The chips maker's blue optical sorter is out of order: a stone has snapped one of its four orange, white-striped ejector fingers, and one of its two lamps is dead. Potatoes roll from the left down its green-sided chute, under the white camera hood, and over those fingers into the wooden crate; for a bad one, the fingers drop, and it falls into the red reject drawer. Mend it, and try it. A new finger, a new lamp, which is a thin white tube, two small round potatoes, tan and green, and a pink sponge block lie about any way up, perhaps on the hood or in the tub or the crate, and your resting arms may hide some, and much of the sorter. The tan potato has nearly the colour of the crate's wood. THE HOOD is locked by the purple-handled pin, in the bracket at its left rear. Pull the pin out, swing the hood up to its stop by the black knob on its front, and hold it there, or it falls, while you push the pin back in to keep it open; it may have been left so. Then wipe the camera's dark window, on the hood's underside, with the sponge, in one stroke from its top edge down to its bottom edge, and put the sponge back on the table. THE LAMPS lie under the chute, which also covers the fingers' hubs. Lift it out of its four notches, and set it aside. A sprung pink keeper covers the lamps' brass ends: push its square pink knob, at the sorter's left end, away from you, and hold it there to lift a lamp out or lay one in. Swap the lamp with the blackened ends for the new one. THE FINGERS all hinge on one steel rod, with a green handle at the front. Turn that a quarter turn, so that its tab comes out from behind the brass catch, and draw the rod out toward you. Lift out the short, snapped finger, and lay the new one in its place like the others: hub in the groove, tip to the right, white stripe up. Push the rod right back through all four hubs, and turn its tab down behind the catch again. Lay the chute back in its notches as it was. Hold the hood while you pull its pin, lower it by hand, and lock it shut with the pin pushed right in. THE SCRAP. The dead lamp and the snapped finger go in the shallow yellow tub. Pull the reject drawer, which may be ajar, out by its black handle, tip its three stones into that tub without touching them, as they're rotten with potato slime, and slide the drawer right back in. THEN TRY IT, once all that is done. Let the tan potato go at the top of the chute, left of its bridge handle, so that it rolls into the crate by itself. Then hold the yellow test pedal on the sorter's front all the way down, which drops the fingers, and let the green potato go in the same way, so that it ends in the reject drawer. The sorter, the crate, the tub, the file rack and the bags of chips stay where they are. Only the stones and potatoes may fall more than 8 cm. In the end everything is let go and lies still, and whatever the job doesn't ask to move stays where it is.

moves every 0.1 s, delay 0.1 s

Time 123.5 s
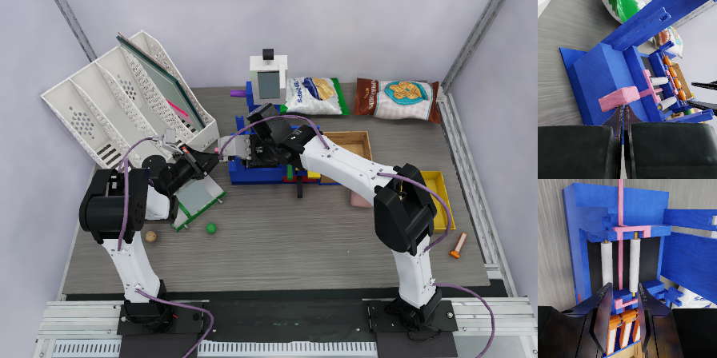C561 R493704388453576545498448586024 L465713393560508579555424466000

R513475504501500502500 L499498494501498500500
R527451508503500502500 L498497487502497500500
R545447500500500501500 L498497481502498500500
R559443491497499500500 L497497477502497500500
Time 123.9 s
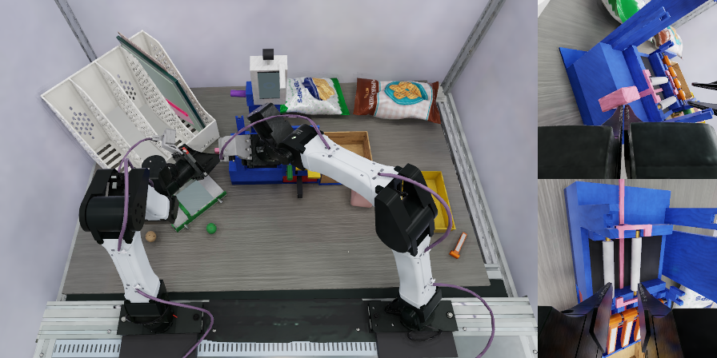C561 R495703388454577544498449586024 L465713392560508579555424466000

R563459485491496503500 L501495466498497499514
R561486479483493505500 L506493455494497498505
R555511498477491507500 L524493448492497494509
R549523518475490510500 L541496449491496491500
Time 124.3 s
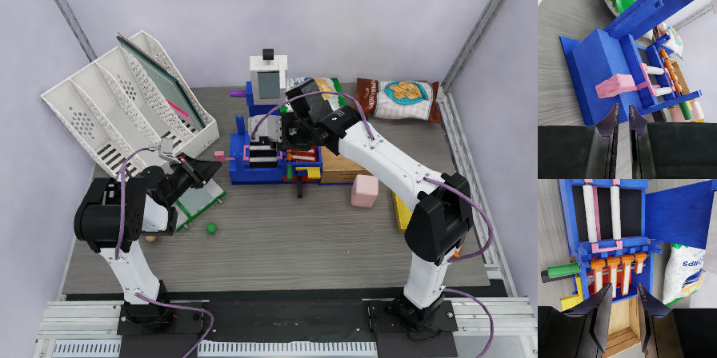C561 R513690388450576541502454589024 L465710384557508582556424468006

R537518537479491512500 L552513453486492488517
R526512545483491512500 L551525456481488486513
R508513538490490511500 L552512478485482481520
R493517529495490511500 L554498499489478476513
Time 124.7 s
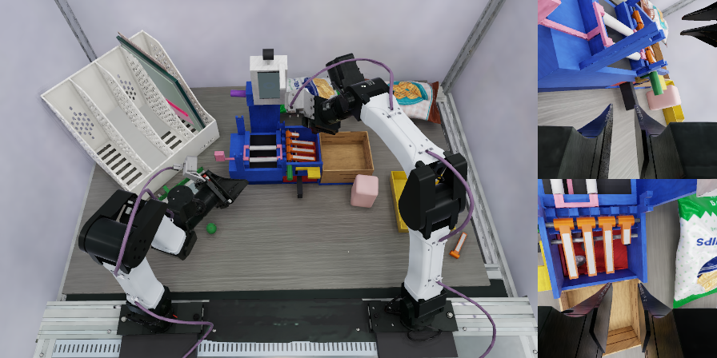C561 R529697407442577527506471595024 L488712368558512581548415479022

R483529505493492508500 L554496503490476474513
R479535492491494505500 L553494501491474472506
R484524492494496504500 L540493498493477472500
R487515491495497503500 L528493499494479474500
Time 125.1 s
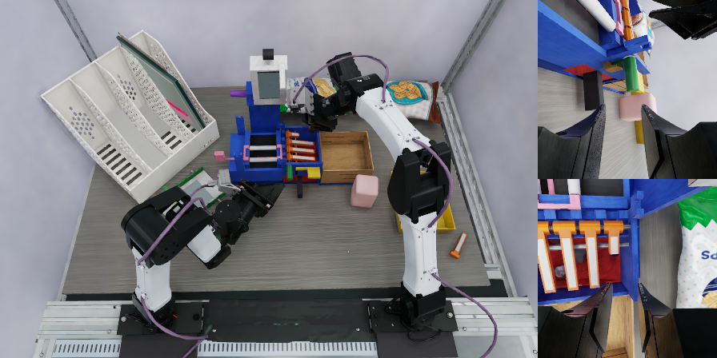C561 R525706408438576520502476597024 L511713365548508587530405493034

R493505493496497503500 L510498514495484483500
R497500494497497502500 L499503527495489491500
R498500494497497502500 L494506522496494496500
R499500494497498502500 L493513512495498500500
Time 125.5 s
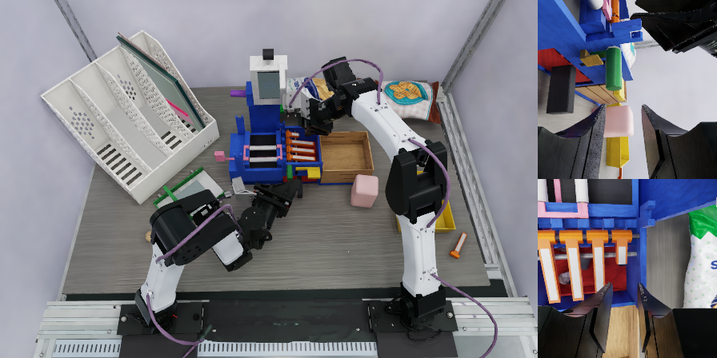C561 R524707407438576519502477597024 L516709371536502593515401497034

R499500494497498501500 L493515499496500503500
R499500494497498502500 L492512494497500504500
R499500494497498502500 L492511494498500504500
R499500494497498501500 L492511494498500504500
